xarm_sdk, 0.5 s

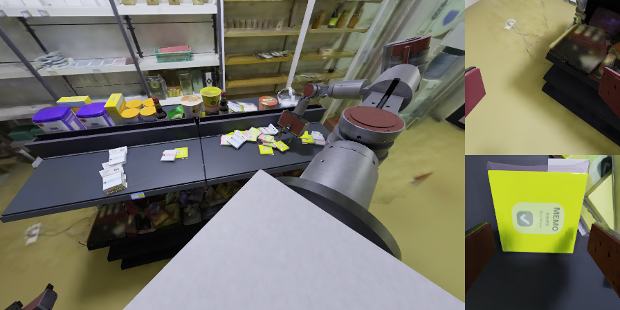R 266 -787 60, 6 22 -97, 99 -16 2, 67. L 560 433 -93, 75 3 -66, 3 -100 -1, 84. Base. Head -49 49. Camera 38 -43 700, 44 -51 -74, -75 -67 2
right.set_servo_cartesian([266.4, -786.7, 59.6, 178.7, -12.8, 81.2])
right.set_gripper_position(680)
left.set_servo_cartesian([560.2, 433.0, -92.5, -179.1, -49.1, 1.2])
left.set_gripper_position(850)
base.move(0.0, 0.0, 0.0)
head.move(-48.6, 48.6)

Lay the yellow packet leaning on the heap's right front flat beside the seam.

right.set_servo_cartesian([264.2, -790.5, 53.4, 178.5, -13.7, 80.6])
right.set_gripper_position(843)
left.set_servo_cartesian([560.4, 432.8, -92.5, -179.1, -49.0, 1.2])
